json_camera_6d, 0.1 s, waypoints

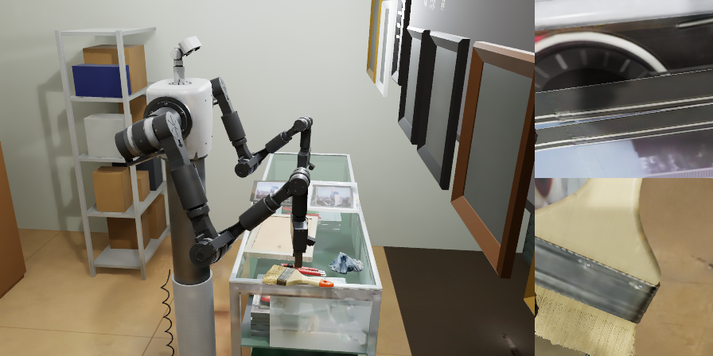R 98 262 1541, -2 94 33, 2 33 -94, 63. L 171 0 2308, -4 93 36, -22 34 -91, 62. Camera 877, 0 -94 -34
{"right": {"position": [0.098, 0.262, 1.541], "rotation": [1.000, 0.008, 0.024, 0.020, 0.330, -0.944], "gripper": 0.063}, "left": {"position": [0.171, 0.000, 2.308], "rotation": [0.974, 0.120, -0.191, -0.221, 0.342, -0.913], "gripper": 0.062}}

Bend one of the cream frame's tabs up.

{"right": {"position": [0.089, 0.227, 1.571], "rotation": [0.974, -0.069, 0.215, 0.225, 0.323, -0.919], "gripper": 0.045}, "left": {"position": [0.156, -0.002, 2.245], "rotation": [0.900, 0.192, -0.390, -0.433, 0.306, -0.848], "gripper": 0.045}}
